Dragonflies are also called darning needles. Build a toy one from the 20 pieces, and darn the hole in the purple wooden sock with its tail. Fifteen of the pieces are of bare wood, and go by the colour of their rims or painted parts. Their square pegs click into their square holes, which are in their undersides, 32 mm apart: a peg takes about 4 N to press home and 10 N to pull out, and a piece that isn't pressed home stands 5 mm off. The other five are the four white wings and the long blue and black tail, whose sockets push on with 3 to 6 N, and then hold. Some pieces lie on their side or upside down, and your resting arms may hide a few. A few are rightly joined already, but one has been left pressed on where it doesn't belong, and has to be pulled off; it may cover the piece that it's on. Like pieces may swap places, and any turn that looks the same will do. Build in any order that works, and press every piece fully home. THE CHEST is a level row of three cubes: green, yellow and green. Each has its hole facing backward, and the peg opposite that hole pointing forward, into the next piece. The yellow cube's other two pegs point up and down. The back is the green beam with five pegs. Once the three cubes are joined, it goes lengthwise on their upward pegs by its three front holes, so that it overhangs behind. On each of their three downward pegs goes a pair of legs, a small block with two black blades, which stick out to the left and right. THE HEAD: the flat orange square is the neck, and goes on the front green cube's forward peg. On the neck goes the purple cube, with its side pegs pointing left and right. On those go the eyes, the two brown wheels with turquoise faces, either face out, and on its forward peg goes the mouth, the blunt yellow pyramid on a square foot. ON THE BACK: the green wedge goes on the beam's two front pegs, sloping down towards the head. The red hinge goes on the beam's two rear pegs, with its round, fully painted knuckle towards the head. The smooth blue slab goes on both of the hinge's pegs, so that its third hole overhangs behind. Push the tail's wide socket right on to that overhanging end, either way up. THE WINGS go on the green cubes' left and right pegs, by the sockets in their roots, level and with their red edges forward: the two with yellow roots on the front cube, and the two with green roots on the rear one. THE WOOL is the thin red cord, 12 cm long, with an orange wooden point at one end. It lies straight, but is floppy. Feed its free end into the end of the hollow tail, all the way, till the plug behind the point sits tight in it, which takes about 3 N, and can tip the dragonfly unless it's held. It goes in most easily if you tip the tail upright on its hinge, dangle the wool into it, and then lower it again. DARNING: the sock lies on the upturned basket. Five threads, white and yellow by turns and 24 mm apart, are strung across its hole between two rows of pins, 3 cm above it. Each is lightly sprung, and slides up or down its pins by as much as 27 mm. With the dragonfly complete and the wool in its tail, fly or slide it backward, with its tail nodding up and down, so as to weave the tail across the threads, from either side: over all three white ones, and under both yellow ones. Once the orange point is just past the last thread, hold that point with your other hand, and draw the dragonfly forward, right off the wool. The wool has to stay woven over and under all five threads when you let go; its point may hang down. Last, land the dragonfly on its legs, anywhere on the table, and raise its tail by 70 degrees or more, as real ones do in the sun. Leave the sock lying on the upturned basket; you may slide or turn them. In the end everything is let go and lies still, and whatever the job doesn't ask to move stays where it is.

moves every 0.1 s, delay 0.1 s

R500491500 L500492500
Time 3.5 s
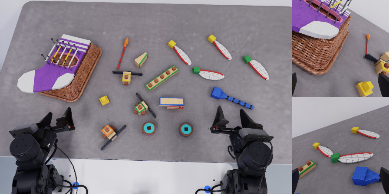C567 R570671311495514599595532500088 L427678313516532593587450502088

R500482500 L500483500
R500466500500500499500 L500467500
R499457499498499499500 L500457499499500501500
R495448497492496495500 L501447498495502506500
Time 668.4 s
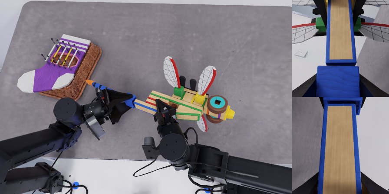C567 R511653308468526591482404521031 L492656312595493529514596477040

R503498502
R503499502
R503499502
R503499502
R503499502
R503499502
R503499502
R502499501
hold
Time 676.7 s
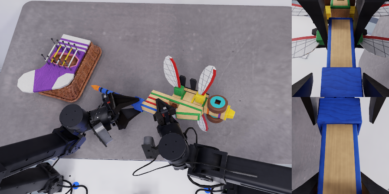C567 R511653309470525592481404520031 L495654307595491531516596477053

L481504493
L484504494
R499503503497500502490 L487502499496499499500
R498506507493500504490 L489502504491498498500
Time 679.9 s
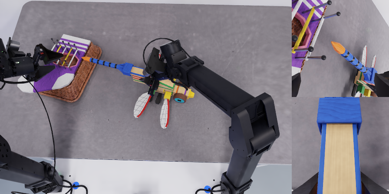C567 R497683347433571524529495596031 L422663356567557547552418524079

R494499493497497503490 L475511515474483486500
R495499493497498503490 L475512515474483486500
R495499493496498503490 L478511513476485488500
R494499493496498503490 L481510510479486490500
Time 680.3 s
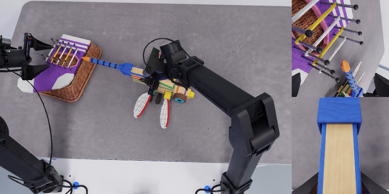C567 R497683347433571524529495596031 L414666362567560543533423554079

R495499493497498503490 L485508507484489492500
R495499493497498503490 L488508506487492493500
R494499493497497503490 L491506504491495496500
R494499493497498503490 L494506502493496497500
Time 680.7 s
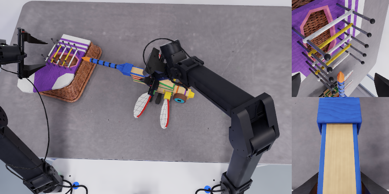C567 R497683347433571524529495596031 L409668365568561541520431570079

R494499493497498503490 L496504501496498499500
R494499493497498503490 L498504500
R495499494497498503490 L498504500
R495499494497498503490 L498504500
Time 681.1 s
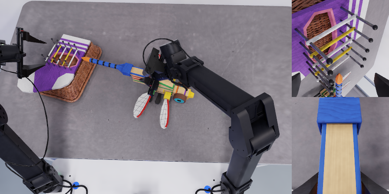C567 R497683347433571524529495596031 L409668365568561541518433572079

R495499494497498503490 L498504500
R495499494497498503490 L498504500
R495499494497498503490 L498504500
R496499494497498503490 L498504500
R497500496498498502490 L498503500
R498501497 L499502499
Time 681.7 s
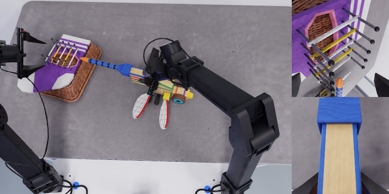C567 R496682346431569521528498596031 L409669365568562540518434573079

R499501498
R499501498
R499501498
hold
R499501498
R499501498
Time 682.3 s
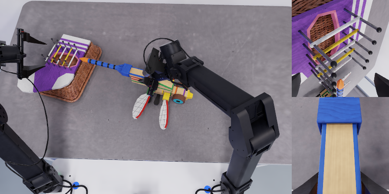C567 R496682346431569521528498596031 L409670365568562540518434573079

hold
hold
hold
hold
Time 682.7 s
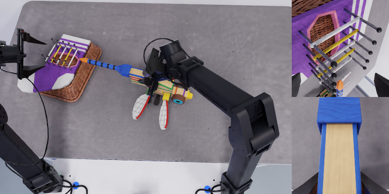C567 R496682345431569521527499596031 L409670365568562540518434572079

R495500500499501500490
R490499500499502500490
R487498500500503500490
R487497503501505499490
R487497507501504499490
